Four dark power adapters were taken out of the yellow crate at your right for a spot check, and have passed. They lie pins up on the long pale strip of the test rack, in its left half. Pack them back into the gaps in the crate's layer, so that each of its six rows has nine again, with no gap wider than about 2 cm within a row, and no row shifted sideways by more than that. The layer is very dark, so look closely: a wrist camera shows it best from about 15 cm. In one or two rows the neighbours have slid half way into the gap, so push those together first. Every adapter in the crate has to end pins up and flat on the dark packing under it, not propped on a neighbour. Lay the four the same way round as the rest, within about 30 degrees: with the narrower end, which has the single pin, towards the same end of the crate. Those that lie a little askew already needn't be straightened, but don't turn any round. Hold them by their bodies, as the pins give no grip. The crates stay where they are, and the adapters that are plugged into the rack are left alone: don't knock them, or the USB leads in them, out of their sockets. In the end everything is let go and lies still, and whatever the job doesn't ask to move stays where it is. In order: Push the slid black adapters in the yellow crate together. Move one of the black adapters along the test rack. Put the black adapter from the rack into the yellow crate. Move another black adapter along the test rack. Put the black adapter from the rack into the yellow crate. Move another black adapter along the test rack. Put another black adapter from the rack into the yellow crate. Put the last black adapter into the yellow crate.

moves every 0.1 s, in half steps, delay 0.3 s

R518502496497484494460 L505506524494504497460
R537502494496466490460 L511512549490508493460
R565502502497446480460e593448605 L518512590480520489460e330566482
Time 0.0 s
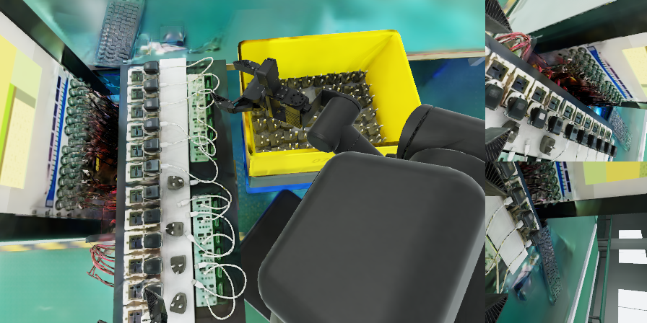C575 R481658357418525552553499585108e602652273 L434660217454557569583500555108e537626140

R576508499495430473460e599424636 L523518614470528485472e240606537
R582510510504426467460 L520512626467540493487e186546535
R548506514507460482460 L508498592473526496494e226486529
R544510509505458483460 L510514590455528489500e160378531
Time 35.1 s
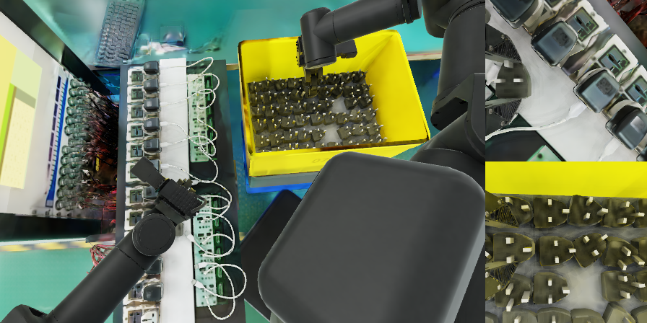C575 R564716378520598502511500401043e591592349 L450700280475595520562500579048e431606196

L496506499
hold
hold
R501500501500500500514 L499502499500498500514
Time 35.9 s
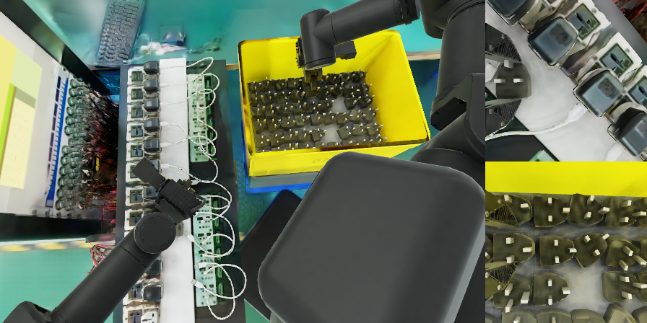C575 R564717378520598502511500401047e591592349 L449703280475595519561500579051e431607197

hold
hold
R500474500 L507472496
R500446500 L514446491
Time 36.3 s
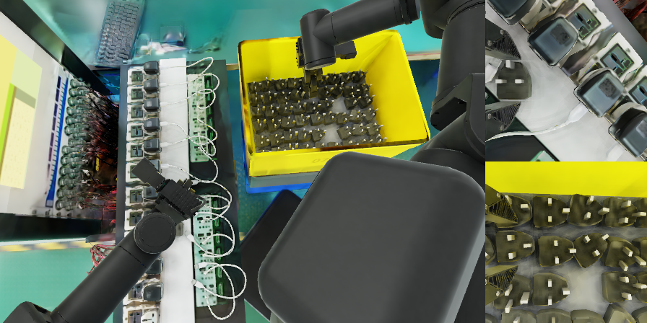C575 R564717378520598502512500401054e591592349 L449703280475595519561500579056e431607197

R487414490503508500500 L524418478
R477394478503518500500 L528406463
R449400455501532501500 L526426433
R431416439501544501500 L520452411
R417428425500552500500 L514480380
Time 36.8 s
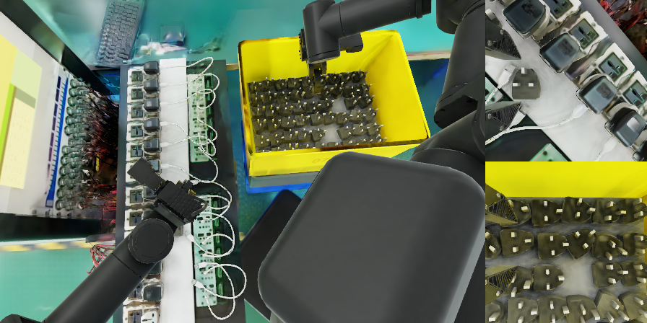C575 R565704376522597501507500400055e594588349 L452691276474595519561501579056e430603192

R416434415499560499500 L514494365
R411428396497574497500e466476509 L517502357
R395414381497590494500e489466503 L518502356
R382404371497610492500e514466497 L518502358
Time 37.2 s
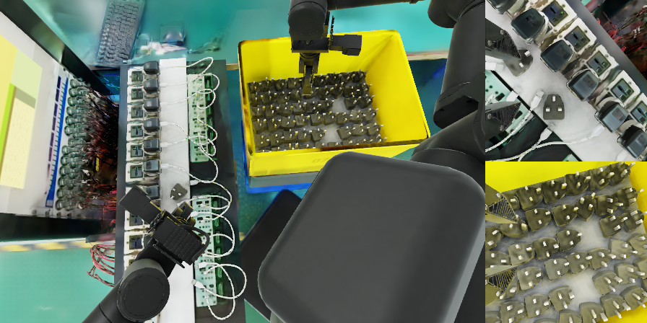C575 R554690364521598495478500402055e592585349 L454682256473594520561500579056e432598172

R379396360494626486500e537472491 L517502360
R391400346488640480500e552480487 L515500378
R409412338481642476500e556490485 L511500397
R459438370480604475500e542496488 L508500443e560462458
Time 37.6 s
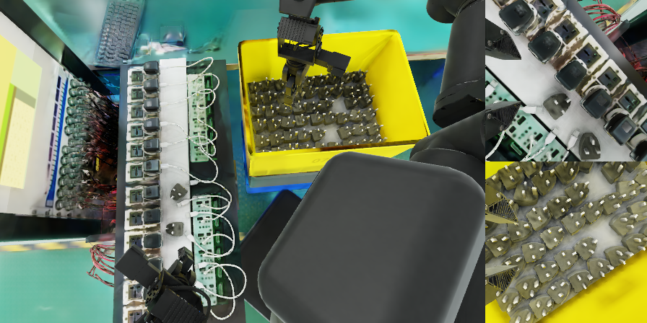C575 R538684350512599489449496414055e590583350 L456682228474594520562500578056e446591141

R463458372479594479500e528500491 L504500465e531470483
R473478413487558487500 L507500484
R458486420493552496500 L505500474
R463492447497538500500 L505498486
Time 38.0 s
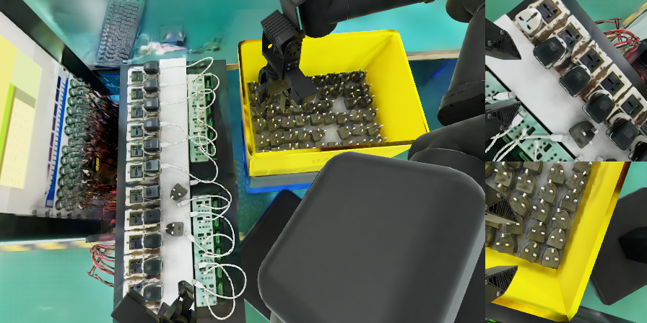C575 R521673330505597476407496465055e596581348 L457682211474595520561500579056e466582124

R455494434497540500500 L503500491
R461498451497536500500 L504500501
R455498431497540500500 L504500501
R464500451497536500500
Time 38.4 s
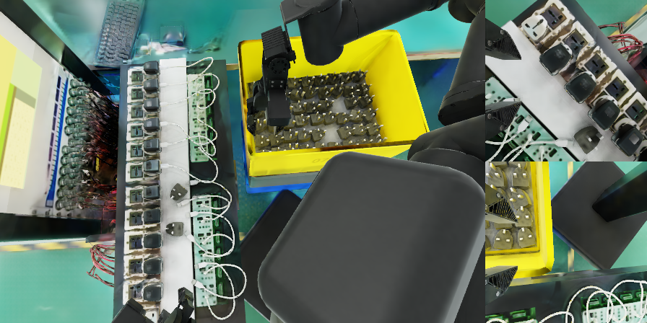C575 R512671316498596470400498502055e596581348 L458682208474595519561501579056e470579122

R454502427500542500500e427520512
R433508423497560503500e397540511
R454506421496542501500
R447510414497548500500
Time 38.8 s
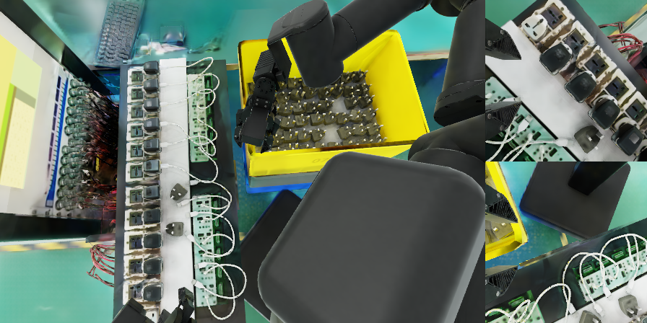C575 R503671306488595471406498533055e587581350 L458682208474595519561500579056e470579122

R424514401497566503500
R407518378496578504500e341588457
R398522361496590501500e339588441
R389524347496600499500e328598419
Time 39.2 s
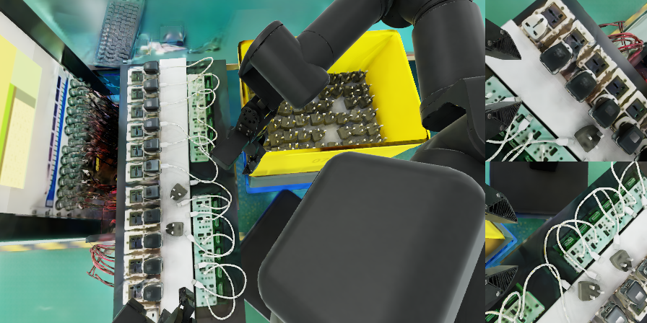C575 R493673294477594476423497564055e569589351 L458682208474595519561500579056e470579122

R386532344499608496500e325610393
R392544350501608490500e329612369
R402554354503600486500e340608349
R429566381503572486500e377582363
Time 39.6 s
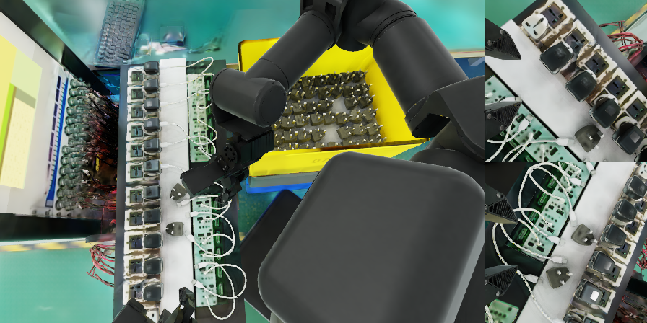C575 R476674276462591481450497587055e549600344 L458682208475595519561500579056e470579122

R455568409497534492500e429548400
R471552466500512497500
R483538489
R493520496
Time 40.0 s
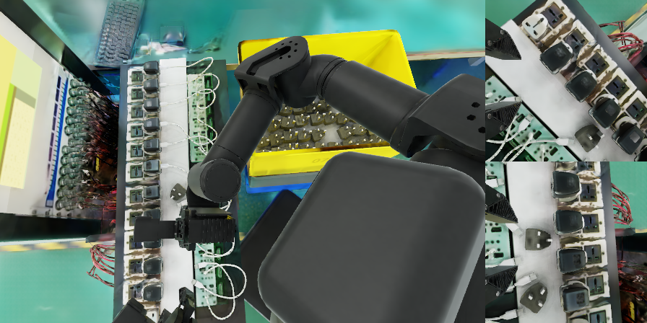C575 R459681255461592502499498600055e526614324 L458682208475595519561500579056e470579122

R499506496
R501500496
R500500494
R500500494
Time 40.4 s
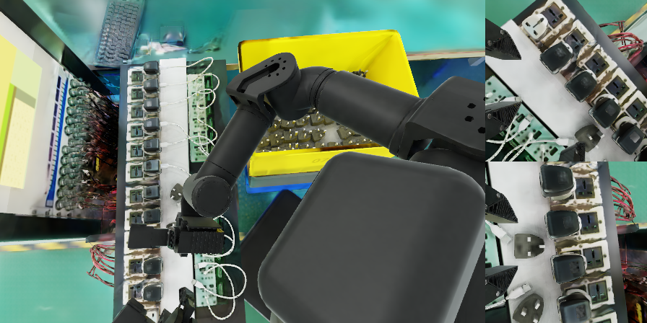C575 R455689252462592505505497600055e523617318 L458682208475595519561500579056e470579122

R501500496
R501500496
hold
R496518499
R490534502
R487546504
R483548503
R486542503
R490534502
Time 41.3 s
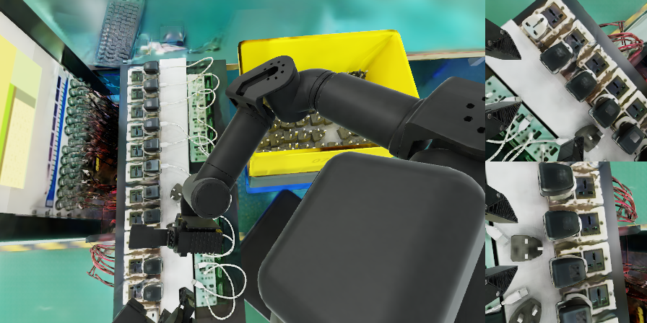C575 R453694251462592504504498600055e522618317 L458682208475595519561500579056e470579122

R492526500
R493522502
R496512501500502500481
R499504501500502500481e507510498
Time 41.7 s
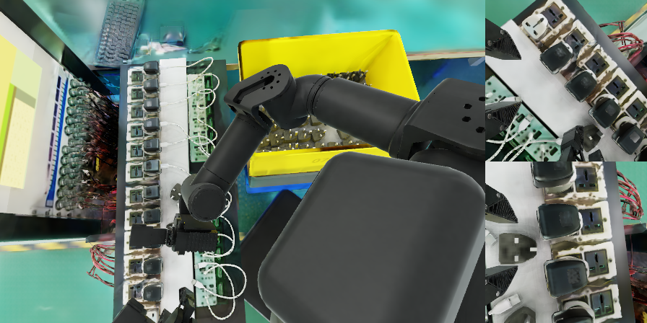C575 R450701252462592504504498600055e522620314 L458682208475595519561500579056e470579122

R500500500499500501485
R501500501500500500493
R500500503500500500493
R500500503500502500493
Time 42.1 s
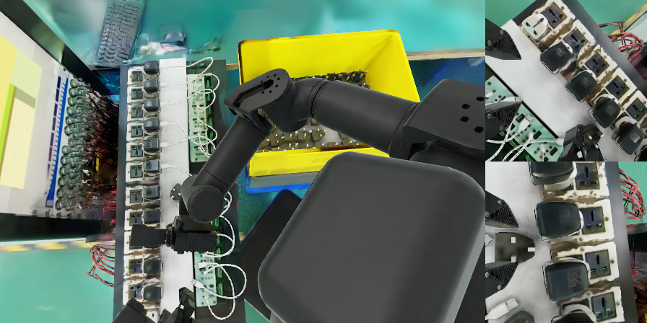C575 R450703251462592504504498600043e522621313 L458682208475595519561500579056e470579122

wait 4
R510474501500500500473
R520448500
R537414502499490501490
R552394509499480501490
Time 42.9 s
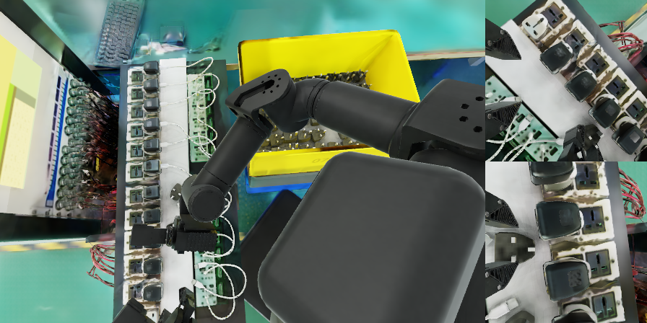C575 R450703252462593504505498600043e522621314 L458682208475595519561500579056e470579122

R567402537500466503490
R576420560500456503490
R586438581501448501490
R589444587501444501490
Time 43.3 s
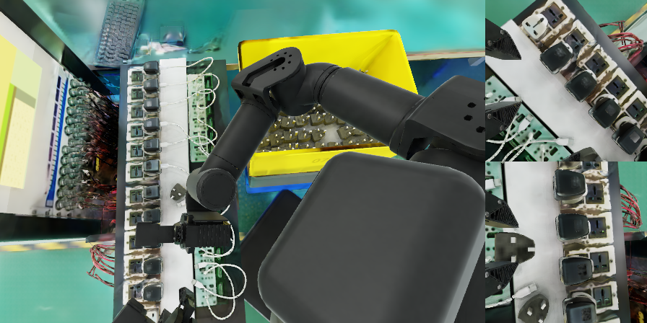C575 R460686253463593499494499600043e527615323 L458682208475595519561500579056e470579122

R590448594503440503490
R589448592503438503490
R590450594504436501490e628464547
R592450592501434501490e653454535
